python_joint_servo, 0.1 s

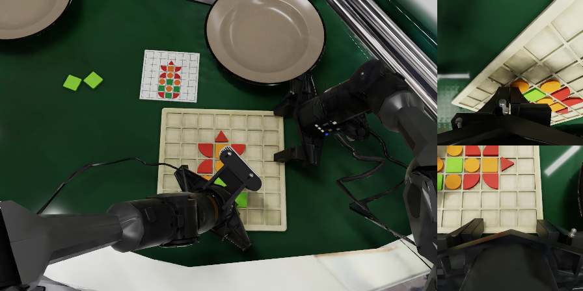R joints 11 122 -77 38 54 72, 366 -111 21, -5 50 -86, 99 10 0, 76. L joints -60 105 -52 24 17 -41, 225 -29 23, 37 -33 -87, 66 75 0, 0. Camera -7 -1 865, 37 0 -93, 12 -99 5
right.servo_j([0.186, 2.136, -1.336, 0.672, 0.944, 1.250])
right.gripper.move(0.076)
left.servo_j([-1.052, 1.837, -0.916, 0.424, 0.298, -0.712])
left.gripper.move(0.000)

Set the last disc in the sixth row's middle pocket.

right.servo_j([0.191, 2.168, -1.319, 0.666, 0.931, 1.249])
left.servo_j([-1.046, 1.771, -0.882, 0.418, 0.316, -0.716])
